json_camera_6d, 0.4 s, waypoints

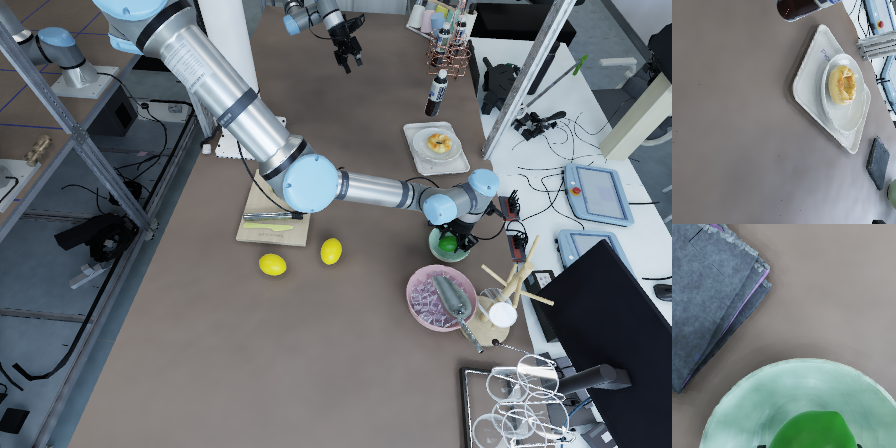R 373 66 1135, -2 57 82, 63 64 -43, 60. L 77 -628 1403, 44 85 28, 46 5 -89, 88. Camera 1017, 1 -57 -82
{"right": {"position": [0.373, 0.066, 1.135], "rotation": [0.777, -0.510, 0.370, 0.630, 0.644, -0.434], "gripper": 0.060}, "left": {"position": [0.077, -0.628, 1.403], "rotation": [0.772, -0.518, 0.369, 0.460, 0.055, -0.886], "gripper": 0.088}}

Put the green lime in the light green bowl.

{"right": {"position": [0.372, 0.073, 1.149], "rotation": [0.777, -0.510, 0.370, 0.630, 0.644, -0.434], "gripper": 0.075}, "left": {"position": [0.077, -0.628, 1.403], "rotation": [0.772, -0.518, 0.369, 0.460, 0.054, -0.886], "gripper": 0.087}}
